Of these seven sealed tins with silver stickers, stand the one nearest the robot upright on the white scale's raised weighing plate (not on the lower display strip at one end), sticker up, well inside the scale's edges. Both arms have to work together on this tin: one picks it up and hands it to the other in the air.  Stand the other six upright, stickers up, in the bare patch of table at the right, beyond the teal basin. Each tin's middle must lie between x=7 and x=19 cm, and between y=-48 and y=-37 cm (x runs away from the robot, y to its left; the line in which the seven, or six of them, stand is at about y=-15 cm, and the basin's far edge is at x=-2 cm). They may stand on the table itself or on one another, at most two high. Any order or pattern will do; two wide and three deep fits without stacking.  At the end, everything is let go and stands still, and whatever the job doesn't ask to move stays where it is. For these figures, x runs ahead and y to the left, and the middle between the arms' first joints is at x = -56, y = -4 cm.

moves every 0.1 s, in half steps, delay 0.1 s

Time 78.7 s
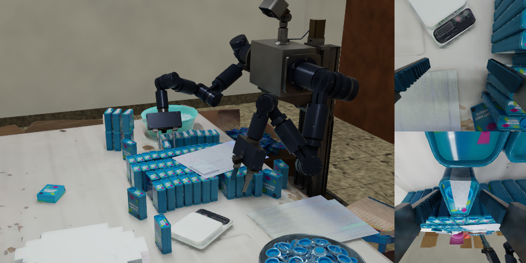C520 R462699727511586451598500522044e503651808 L534688612472596491467500595092e598667608

R499500502500500500474
R500500500500500500484
R500500500500500500484
R500500500500500500484
R500470500 L476476506498516506500
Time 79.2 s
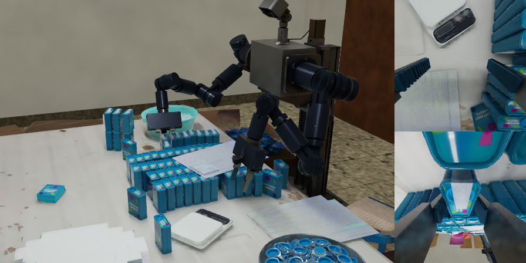C520 R462699727511586451598500522034e503651808 L534688612472596490468500595092e598664605

R502438501 L455450512496532511500
R504424501 L448442513498534512500
R508428503 L448442513500534513500e481452459
R509430503 L448442513500534513500e485450459
R511430504 L451442512500534513500
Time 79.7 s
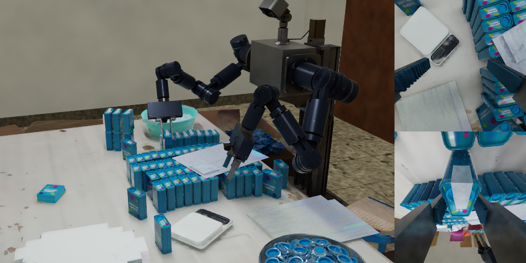C520 R463682729511587451598500522034e500645807 L521674616460592500500500600092e593655599

R517428506500484500490 L450442514502534513500
R521428507500466500490 L450442514502534513500
R511458504500480500490 L471466509502518507500
R501490498 L493492502
hold
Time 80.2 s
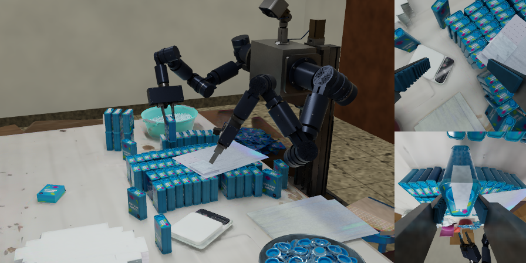C520 R466668730518587453594500535034e495637805 L511663619453588510521500598091e588648595

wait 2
L496504505500504500500e499502502
L484508520504510501500e495506509
L470514542508518501500e484510520
L456520563510526501500e475512529
L445524582513532505500e469516538
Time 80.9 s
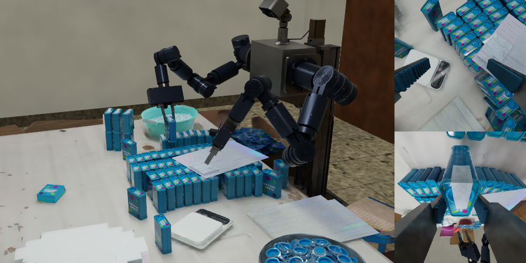C520 R466668730518587453594500535034e496637805 L506667627455587520534496594091e585650600

L438524601516536508500e466518547
L434524614520540509500e461516554
L431522628521542512500e457514561
L433518640522542514500e457510567
L438512643521540518500e459508568
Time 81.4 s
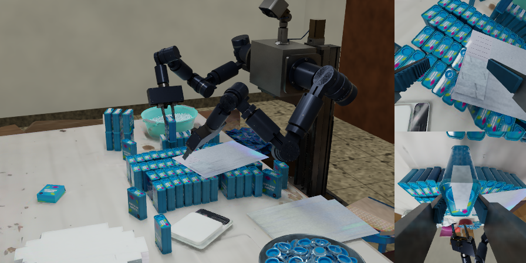C520 R466668730518587453594500535034e496637805 L488673658460576551568486572091e575654614

L442508645522538521500e462504571
L449506648522536523500e463500574
L457502644520530522500e466498571
L465500634516526521500e469494568
L471500621515522518500e473490563
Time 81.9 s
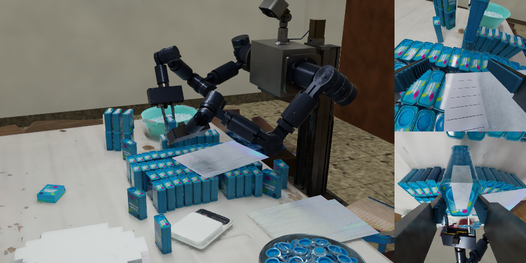C520 R466668730518587453594500535034e496637805 L475675696467557575589493545091e566654632

L480498603513518517500e479490552
L486498586510514514500e484492543
L489496560507508509500e489492532
L494498534504504506500e494496517
L498500512e498498506
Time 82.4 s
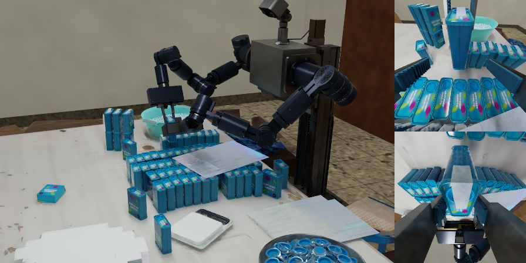C520 R466668730518587453594500535034e496637805 L471674716470547583594500534091e562652643

hold
hold
hold
hold
L497504508500500500471
L495508515500500500471
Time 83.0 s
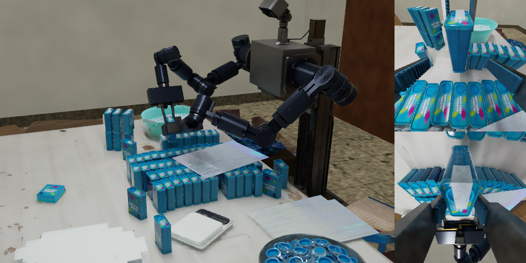C520 R466668730518587453594500535034e496637805 L471675717470547583594500534075e561652644

L493510519500500500488
L493510519
L493510521
L493510521
L493508519
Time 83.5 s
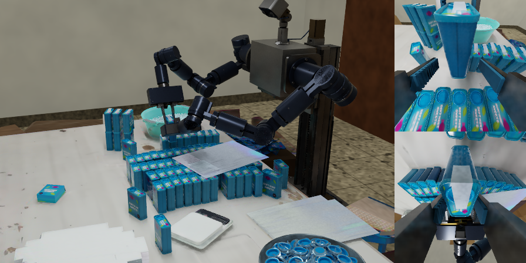C520 R466668730518587453594500535034e496637805 L469678723470546583594500534064e560651647

L493508519e490486499
L493510519e490486499
L493510519
L497506509500500500460
L499500504500500500460
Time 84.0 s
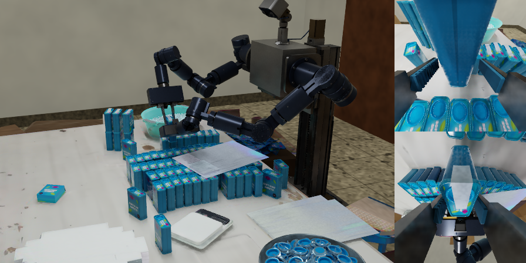C520 R466668730518587453593500535034e496637805 L467680727470547583594500534040e559649648

L500500500500500500472
L500500500500500500485
L500500500500500500485
L500500500500500500485
R500500500500500500535
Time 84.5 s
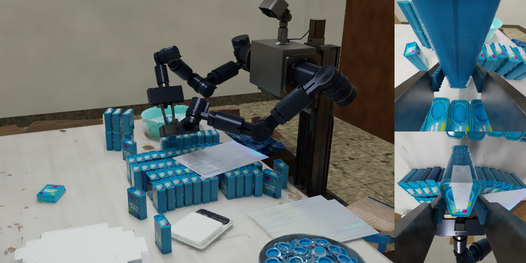C520 R466668730518587453593500536034e496637805 L467680727470547583594500534034e559649648

R499500502500500500535
R500500500500500500521
hold
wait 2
R499490508500504500500
R498480516500508500500
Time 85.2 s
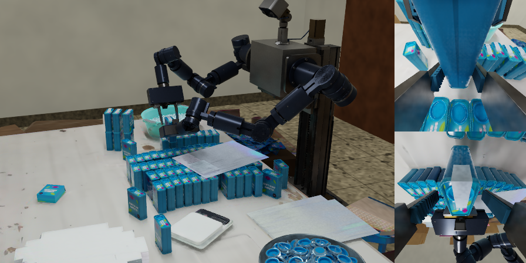C520 R467667730517586453594500534069e495637805 L467681727470547583594500534034e559649648

R498480518500508500500
R498482518500508500500
R498482516500508500500 Le494492487
R497484514500508500500 Le495492485
R499488510
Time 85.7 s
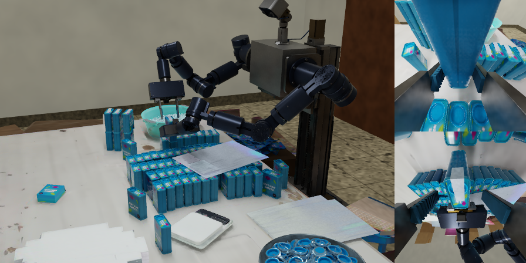C520 R466662734514586452596500527069e495638807 L468681727470547583594500534034e559648646

R502466530500516500500 L505474480
R505444553500530500500 L514452462
R500466534499518502500 L509470474
R499494508 L504494495
hold
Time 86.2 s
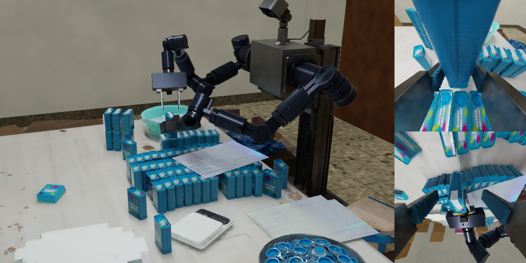C520 R467655741507586450599500513069e494639809 L469674722469547583594500534034e559649642

hold
hold
hold
hold
hold
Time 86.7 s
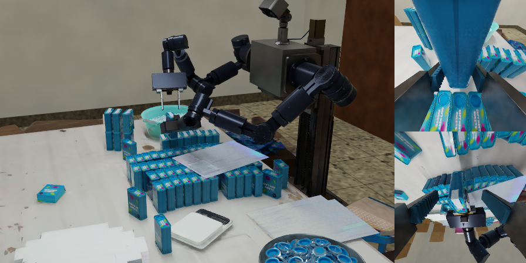C520 R467655741507586450599500513069e494640809 L469674723470547583594500534034e560649642

hold
L497496497e500500500
L491488490506496502490e506506502
L482474479511488504490e514520503
L473464463515482505490e521530506
L464462440519476507490e528536510
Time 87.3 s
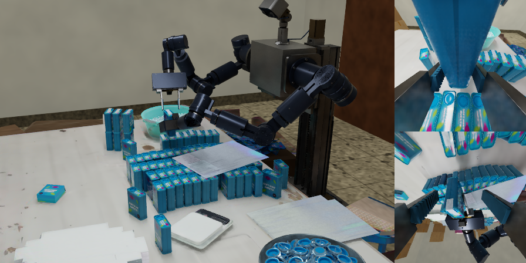C520 R467655741507586450599500513069e494640809 L465669717462540584591500541034e562653643

L460464411521470507490e536542511
L461470384523462508490e543548516
L468482353521456506490e551550518
L480502319518450502490e556550522
L498524291517442500490e561550526
